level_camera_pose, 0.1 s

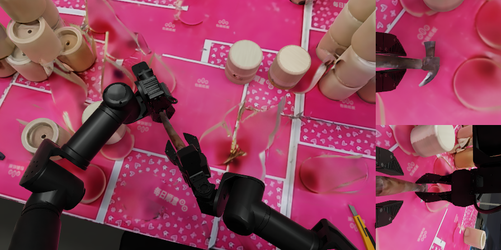R -31 874 233, -36 59 73, 90 0 44, 49. L -85 933 337, 3 100 -7, 90 0 44, 25. Camera 1021, 0 95 31, 100 0 0
R492719308464559573590500544049 L479733334503600493590500544025

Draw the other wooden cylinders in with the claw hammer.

R491719309464559573590500544048 L479733334503600493590500544000
